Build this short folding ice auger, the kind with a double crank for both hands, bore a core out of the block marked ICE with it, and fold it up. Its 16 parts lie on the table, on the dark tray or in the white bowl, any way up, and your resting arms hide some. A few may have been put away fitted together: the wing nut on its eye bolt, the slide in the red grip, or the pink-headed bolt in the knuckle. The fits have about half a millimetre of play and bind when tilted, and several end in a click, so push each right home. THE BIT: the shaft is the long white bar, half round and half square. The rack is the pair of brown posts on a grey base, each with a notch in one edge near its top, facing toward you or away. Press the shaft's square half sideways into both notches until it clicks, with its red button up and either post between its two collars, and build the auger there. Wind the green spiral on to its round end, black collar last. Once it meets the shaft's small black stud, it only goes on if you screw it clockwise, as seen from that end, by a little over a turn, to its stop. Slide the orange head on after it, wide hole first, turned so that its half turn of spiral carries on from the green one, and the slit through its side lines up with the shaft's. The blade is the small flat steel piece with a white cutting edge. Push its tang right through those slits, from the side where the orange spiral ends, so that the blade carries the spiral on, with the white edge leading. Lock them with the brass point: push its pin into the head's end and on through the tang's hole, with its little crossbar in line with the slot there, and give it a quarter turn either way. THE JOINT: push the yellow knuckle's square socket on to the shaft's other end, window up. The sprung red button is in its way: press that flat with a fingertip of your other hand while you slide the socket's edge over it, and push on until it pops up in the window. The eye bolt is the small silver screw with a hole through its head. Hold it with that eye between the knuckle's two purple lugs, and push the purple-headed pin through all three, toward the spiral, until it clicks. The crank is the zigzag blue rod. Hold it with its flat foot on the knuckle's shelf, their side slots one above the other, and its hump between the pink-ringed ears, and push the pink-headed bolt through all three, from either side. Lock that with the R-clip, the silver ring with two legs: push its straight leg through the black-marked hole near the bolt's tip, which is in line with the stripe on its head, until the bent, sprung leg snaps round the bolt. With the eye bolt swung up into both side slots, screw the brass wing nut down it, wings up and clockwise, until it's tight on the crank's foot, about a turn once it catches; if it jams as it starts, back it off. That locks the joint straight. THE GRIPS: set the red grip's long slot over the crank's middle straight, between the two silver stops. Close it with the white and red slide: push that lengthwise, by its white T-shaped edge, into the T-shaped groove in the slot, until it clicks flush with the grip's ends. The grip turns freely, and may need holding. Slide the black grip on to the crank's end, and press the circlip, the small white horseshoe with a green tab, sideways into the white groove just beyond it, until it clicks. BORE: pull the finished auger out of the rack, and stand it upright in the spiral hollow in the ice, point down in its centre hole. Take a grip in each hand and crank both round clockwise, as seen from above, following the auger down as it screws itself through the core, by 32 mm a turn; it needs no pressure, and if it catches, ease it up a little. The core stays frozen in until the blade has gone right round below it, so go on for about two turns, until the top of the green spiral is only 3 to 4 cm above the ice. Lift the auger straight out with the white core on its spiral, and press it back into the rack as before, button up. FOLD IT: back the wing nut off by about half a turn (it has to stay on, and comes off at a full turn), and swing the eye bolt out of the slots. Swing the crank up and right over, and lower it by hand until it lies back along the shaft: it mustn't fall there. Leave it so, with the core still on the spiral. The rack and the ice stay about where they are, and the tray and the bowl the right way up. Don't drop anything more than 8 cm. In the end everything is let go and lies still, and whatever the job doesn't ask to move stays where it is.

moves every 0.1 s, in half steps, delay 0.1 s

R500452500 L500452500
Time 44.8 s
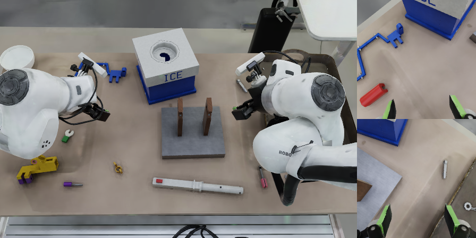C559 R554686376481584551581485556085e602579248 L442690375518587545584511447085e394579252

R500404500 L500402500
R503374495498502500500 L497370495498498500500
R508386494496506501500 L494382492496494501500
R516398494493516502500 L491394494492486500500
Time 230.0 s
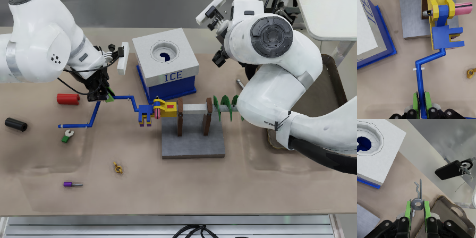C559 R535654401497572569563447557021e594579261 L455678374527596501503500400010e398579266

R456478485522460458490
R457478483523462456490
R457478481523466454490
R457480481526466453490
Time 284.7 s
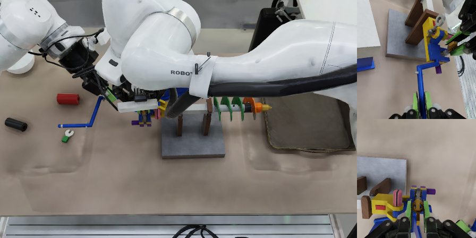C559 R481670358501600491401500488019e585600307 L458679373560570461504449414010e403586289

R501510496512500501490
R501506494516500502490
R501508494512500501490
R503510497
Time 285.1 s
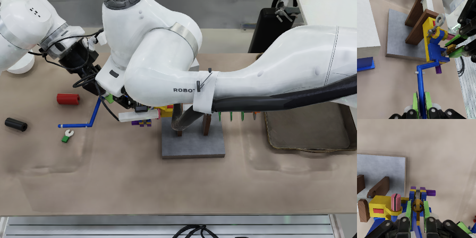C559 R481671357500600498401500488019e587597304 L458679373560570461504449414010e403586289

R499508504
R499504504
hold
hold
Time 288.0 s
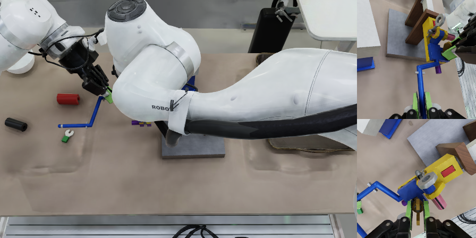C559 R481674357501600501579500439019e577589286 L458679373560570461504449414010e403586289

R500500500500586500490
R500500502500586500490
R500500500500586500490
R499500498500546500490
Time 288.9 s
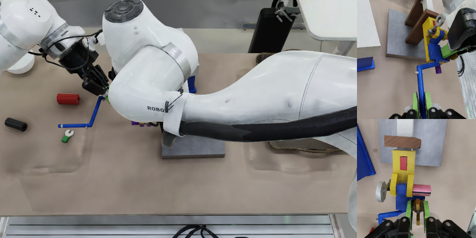C559 R481674357501600500511500401019e575589285 L458679373560570461504449414010e403586289

R500498500500500500505
R500498500500500500510
hold
R500486500
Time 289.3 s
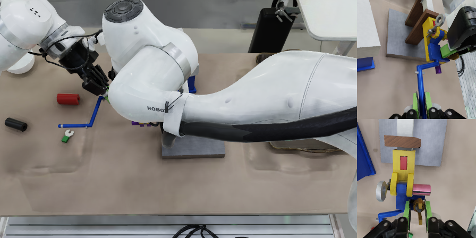C559 R481674357501600500511500401027e576589285 L458679373560570461504449414010e403586289

R502472500
R500462500
R500464500
R500482500500456500500
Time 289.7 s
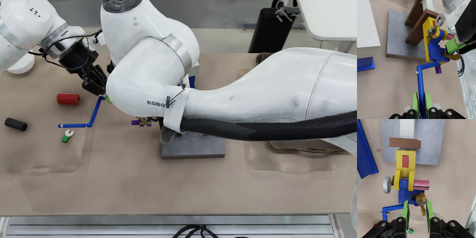C559 R481668357501600501511500401029e576589284 L458679373560570461504449414010e403586289

R500496500500410500500
R501504502498400500500
R501502504500400498500
R499500504500400498500
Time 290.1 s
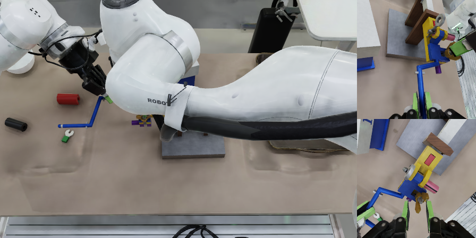C559 R481667357501600501568500427029e576589284 L458679373560570461504449414010e403586289

R500498502500398500500
R500500502498400500500
R501502504498398500500
R500502502498398500500
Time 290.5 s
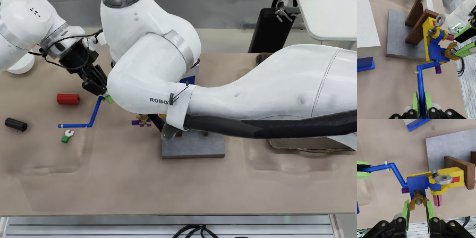C559 R481667357501600501600499506029e577589285 L458679373560570461504449414010e403586289

R500500502498398500500
R499498504500398500500
R500500502500398500500
R501500502498400500500
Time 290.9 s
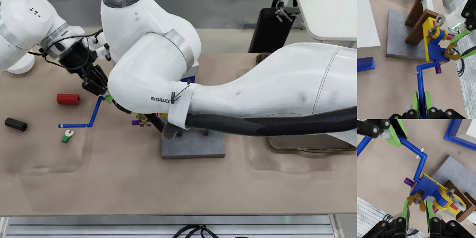C559 R481667357501600501573499568029e578589286 L458679373560570461504449414010e403586289

R501502502498400500500
R499500504500400500500
R499498504500400500500
R500498502500444500500
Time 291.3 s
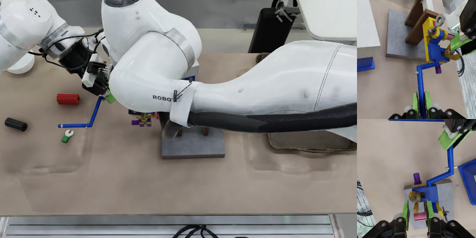C559 R481667357500600501493499600029e579589288 L458679373560570461504449414010e403586289

R500500502498490500500
hold
hold
hold
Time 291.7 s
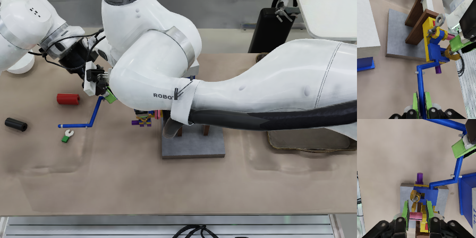C559 R481667357500600500489500599029e579590288 L458679373560570461504449414010e403586289

hold
R500510502
R500520502
R500524502
R500514502
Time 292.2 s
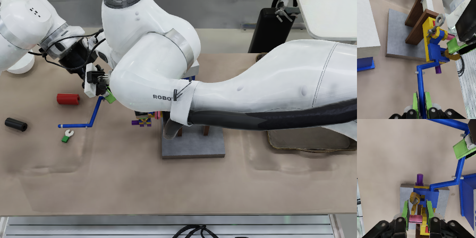C559 R481670357501600500489500599029e579590289 L458679373560570461504449414010e403586289

R501508502
R501510502
R500516502
R500518502
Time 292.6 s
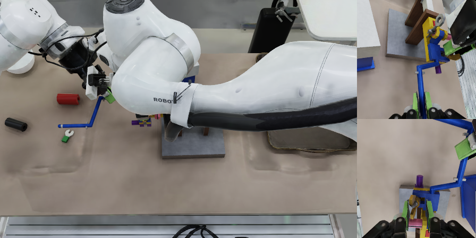C559 R481672357501600500489500599029e579590289 L458679373560570461504449414010e403586289

R500514502
R500506500
hold
hold
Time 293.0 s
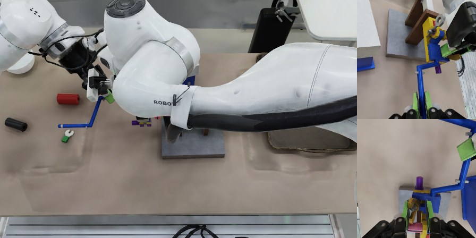C559 R481674357500600500489500599029e578590290 L458679373560570461504449414010e403586289

hold
hold
hold
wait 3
R500502502502500499471
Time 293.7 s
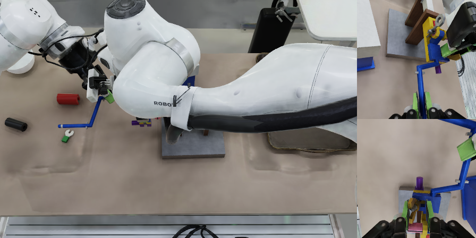C559 R481674357500600500489500599029e578590289 L458679373560570461504449414010e403586289

R500502502502500499471
R501502502502500500473
R501504502500500500484
R501504502500500500485
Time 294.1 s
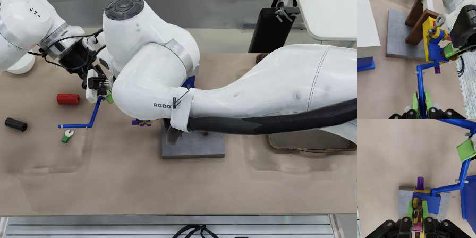C559 R481673357500600501489499599015e578590289 L457679373560570461504449414010e403586289

R501504502500500500485
R501504502
R501504502
R501504502
R501504502
R501504502
R501504502
R501504502
R501504502
R501504502
R502504500
R502504500
R501504502
R501504502
R501504502
R501504502
R501504502
R502504500
R501502506
R502500511
R502500509500498498514
R501500506
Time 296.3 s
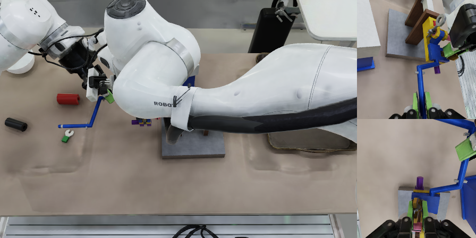C559 R481673357500600501489499599015e578590289 L458679373560570461504449414010e403586289

R501502506
R500502502498500500493
R500500500500500500486
R500500500500500500489
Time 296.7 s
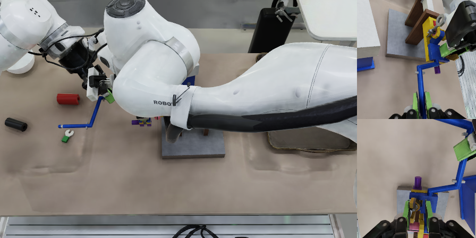C559 R481673358500600501489499599016e578590290 L458679373560570461504449414010e403586289

hold
hold
hold
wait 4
R500502498500500500516
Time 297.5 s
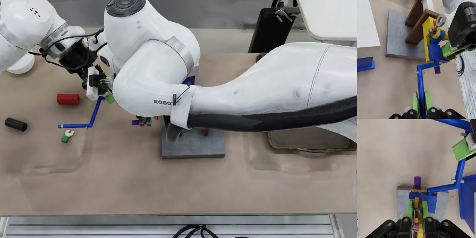C559 R481673358500600501489499599015e578590290 L458679373560570461504449414010e403586289

R500502498500500500516
R500502498500500500513
hold
hold
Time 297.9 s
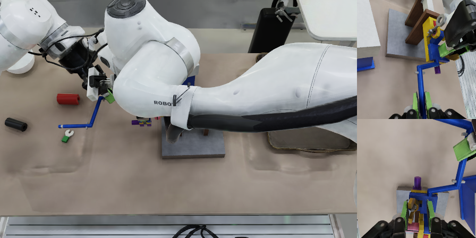C559 R481674358500600501489499599031e578590290 L458679373560570461504449414010e403586289

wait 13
R500496500
R500492500
R500492498500500498504
R501498496
R499502496502500499509
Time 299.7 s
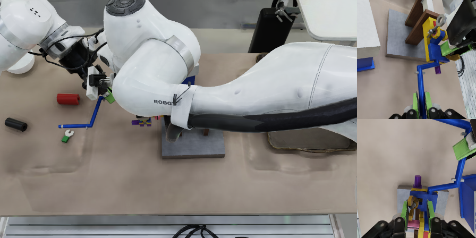C559 R481672358501600501489499599035e579590289 L458679373560570461504449414010e403586289

R500502498502498500505
R501502496504498501509
R501502496
R499506498
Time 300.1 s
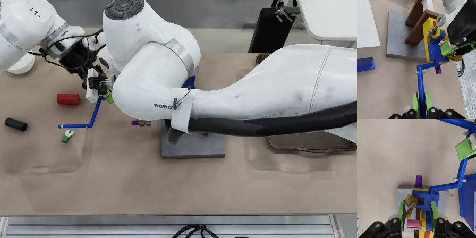C559 R481672357501600503488497599043e579590288 L458679373560570462504449414010e403586289

R498510500
R498512501
R498514501
R499508504
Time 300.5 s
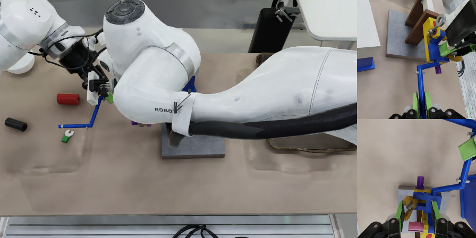C559 R481674356501600503488497599045e579589288 L458679373560570462504449414010e403586289

R499504504
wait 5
R499502496
R500500492
R500504492
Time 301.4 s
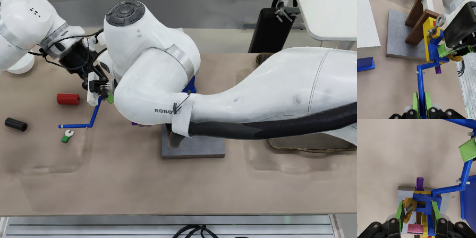C559 R481675356501600503488497599045e579589288 L458679373560570461504449414010e403586289

R501504496
R500508498
R500508500
R500506500
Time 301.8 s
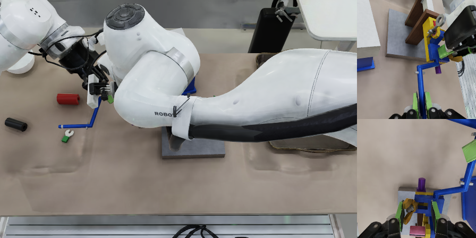C559 R481676356501600503488497599045e579589288 L458679373560570461504449414010e403586289

hold
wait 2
R500498498
R502496500
R502494500
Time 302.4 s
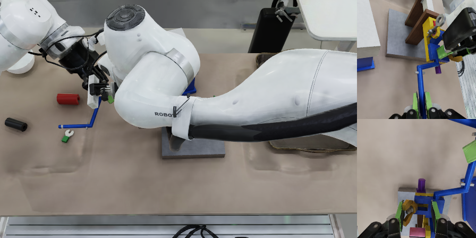C559 R481676356501600503488497599045e579589288 L458679373560570461504449414010e403586289

R502496500
R502496500498500500493
R502496500498500500493
R500496502500500500489
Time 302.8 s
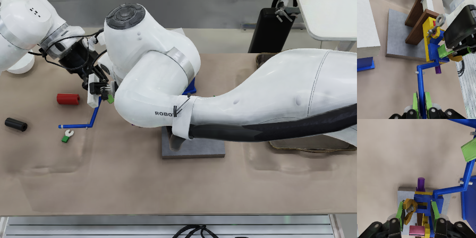C559 R481675356501600503488497599041e579589288 L458679373560570461504449414010e403586289

R500498502500500500495
R499498504500500500491
R501498504
R501498504500500500492
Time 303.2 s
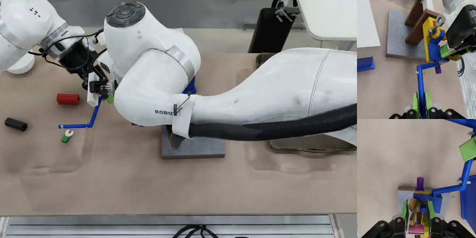C559 R481675357501600504489496599030e579589288 L458679373560570461504449414010e403586289

R500498502498500500495
hold
hold
hold
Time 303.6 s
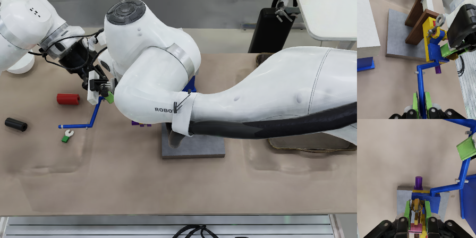C559 R481674357501600503489497599023e579589288 L458679373560570461504449414010e403586289

hold
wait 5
R500500500500500500477
R500500500500500500477
R500500500500500500480
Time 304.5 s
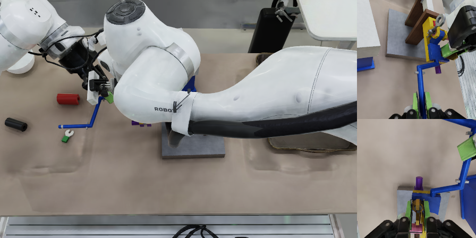C559 R481674357501600503489497599019e579590288 L458679373560570461504449414010e403586289

R500500500500500500481
R500500500500500500481
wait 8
R502502500500536498490
R502502500500572498490
R500502500500582498490
R500502500500582500490
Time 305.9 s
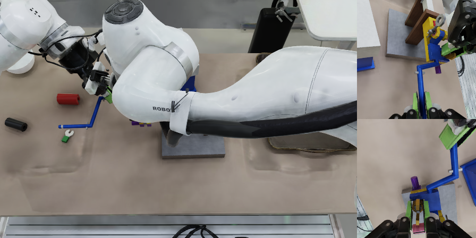C559 R481674357502600502524497597019e578590288 L458679373560570461504449414010e403586289

R500502500501582502490
R500502500501584502490
R500502498503582503490
R500502498503582503490
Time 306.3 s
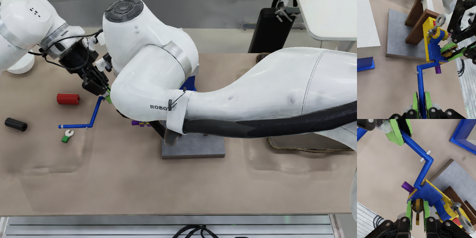C559 R481675357502600501582498557019e577590287 L458679373560570461504449414010e403586289

R500502498501582502490
R500502500501582502490
R500502502501582502490
R500502500503582503490
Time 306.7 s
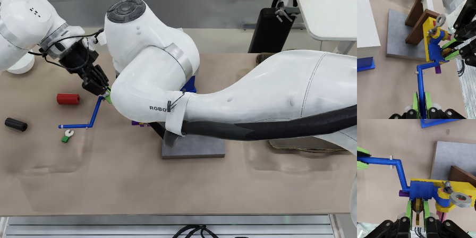C559 R481675357501600501600499505019e576589286 L458679373560570461504449414010e403586289

R502502500503582503490
R502502500503582503490
R502502500501582502490
R500502502501584502490
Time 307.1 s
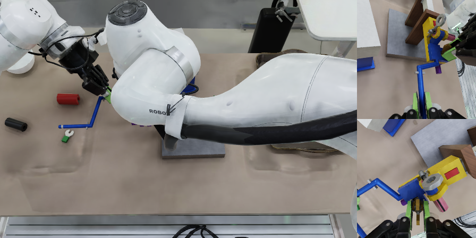C559 R481675357500600502579501438019e576588284 L458679373560570462504449414010e403586289

R500502502501548502490
R500502502502512500490
hold
hold
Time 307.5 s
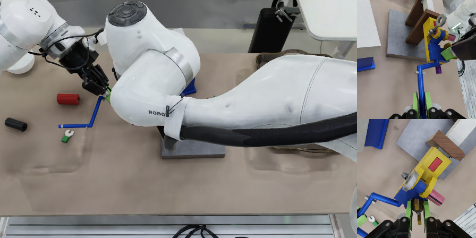C559 R481675357500600502564501423019e576588283 L458679373560570462504449414010e403586289

hold
hold
hold
hold
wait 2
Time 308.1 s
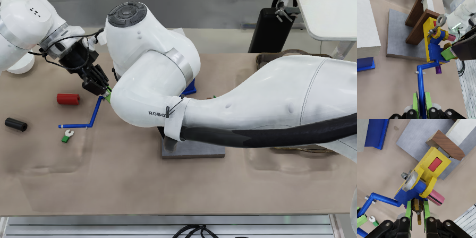C559 R481675357500600502564502423019e576588283 L458679373560570462504449414010e403586289

R500502502500516500490
R500502502500532500490
R500502502500520500490
hold
hold
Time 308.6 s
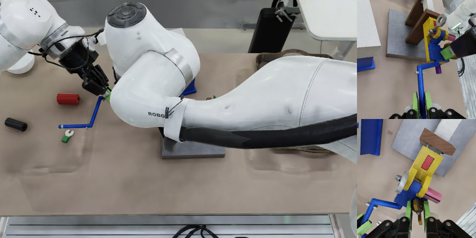C559 R481675357500600502553502415020e575588283 L458679373560570462505449414010e403586289

hold
R500500502500500500514 L500500500500500500514
R498500501500500500505 L500500498502500500507
R498500501500500500509 L500500498502500500513
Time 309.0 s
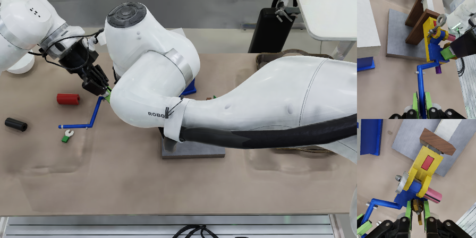C559 R481675357500600503553502415023e575588283 L458679373560570461504449414014e403586289

R499498498 L501502504
R499494498 L499504504
R503496497 L499504504
hold
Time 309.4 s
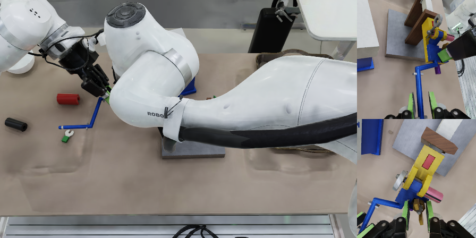C559 R480675357500600503553502415029e575588283 L458679373560571462505450414024e403586289

hold
hold
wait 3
R498470500 L483480510
R499438498 L468460521
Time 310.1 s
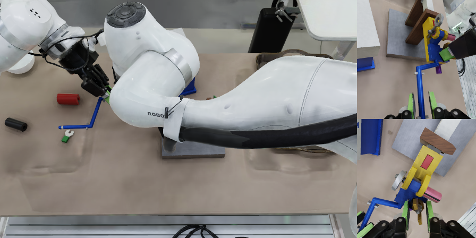C559 R481674357500600503553502415029e576588282 L457678374560571463505450413024e403586289

R521420507500502500500 L448464529505502505500
R541428516498504500500 L443486530510504511500
R570446535498508500500 L435524532522508522512
R582452542500510500500 L424548535531512532512
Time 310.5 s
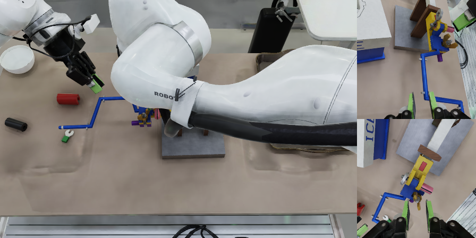C559 R487659359500600503550502414029e579586280 L446674379554577466506456410025e402586289

R594464545500510500500 L418558534534512537517
R599476542500510500500 L421556530534512537508
R600492547498510500500 L418556534532512537507
R598500546500510502500 L418556532530514536500
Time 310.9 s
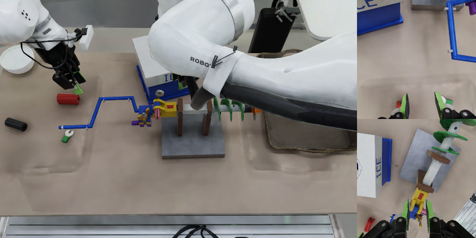C559 R507652369501600502543502410029e585583276 L429686388528595484505482402044e401584286

R598512546500510502500 L418556534530514538500
R598520546500510500500 L418554534529514540500
R594530547500510500500 L455530516517506523500
R591536549501508502500 L487508501505500505500
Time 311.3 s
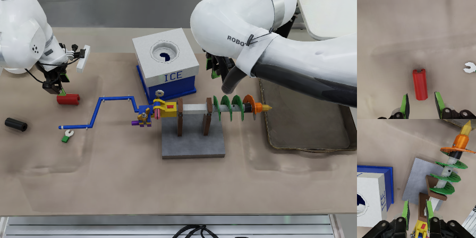C559 R531656381501600502535501406029e591582275 L412698395500600504496504400043e401584284

R592542545501508502500 L500494498
R591544542500510500500
R586546543500510500500
R587550548500508500500
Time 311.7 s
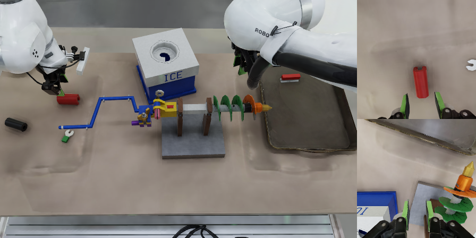C559 R551665390500600501528501404029e594583277 L412697395500600504496504400043e401584284

R589554548500508500500
R587552548500510500500
R586552545502510500500
R586552545502508500500
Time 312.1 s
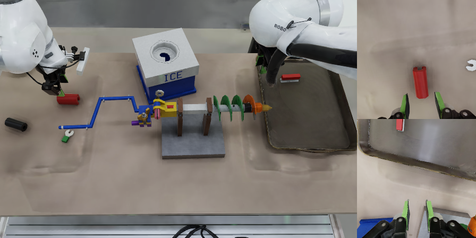C559 R568675399500600501522501402029e595584283 L412697395500600504497504400043e401584284

R588552546500508500500
R587548548500510502500
R589544550500510502500
R591542551500510500500
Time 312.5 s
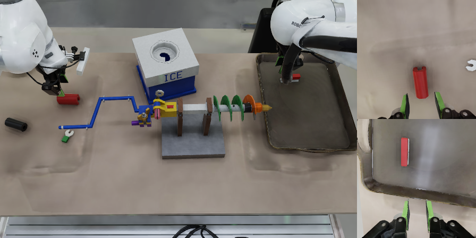C559 R591687409500600501513501401029e598588292 L412697395500600504497504400043e401584284

R591536551500510500500
R592532553500508500500
R554514532
R512502511
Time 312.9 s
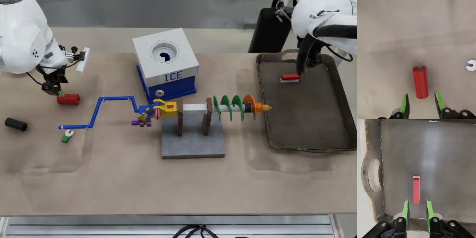C559 R609694418500600501507501400029e601593300 L412697395500600504497504400043e401584284

R484494498
R496498499
R506504499
hold
